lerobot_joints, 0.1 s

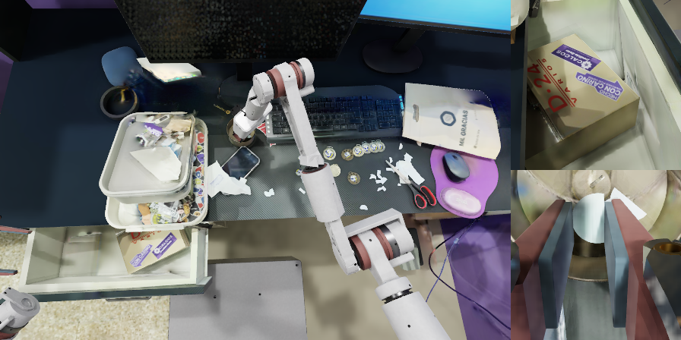R joints 155 -104 -105 -49 10 103 -20, 629 -54 45, 17 10 -98, 68 -74 4, 14. L joints -106 -73 50 -96 -93 145 72, 327 449 118, -16 -91 -39, -98 17 -1, 78. Camera 347 -52 704, 25 -4 -97, -4 -100 3
{"right_j1.pos": 154.7, "right_j2.pos": -103.6, "right_j3.pos": -104.7, "right_j4.pos": -48.9, "right_j5.pos": 10.1, "right_j6.pos": 102.6, "right_j7.pos": -20.5, "right_grip.pos": 18, "left_j1.pos": -106.4, "left_j2.pos": -72.6, "left_j3.pos": 49.9, "left_j4.pos": -95.5, "left_j5.pos": -93.5, "left_j6.pos": 145.2, "left_j7.pos": 71.8, "left_grip.pos": 100}

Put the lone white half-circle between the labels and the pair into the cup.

{"right_j1.pos": 155.0, "right_j2.pos": -103.3, "right_j3.pos": -105.5, "right_j4.pos": -48.4, "right_j5.pos": 10.7, "right_j6.pos": 102.4, "right_j7.pos": -20.2, "right_grip.pos": 16, "left_j1.pos": -106.4, "left_j2.pos": -72.6, "left_j3.pos": 49.9, "left_j4.pos": -95.5, "left_j5.pos": -93.5, "left_j6.pos": 145.2, "left_j7.pos": 71.8, "left_grip.pos": 99}
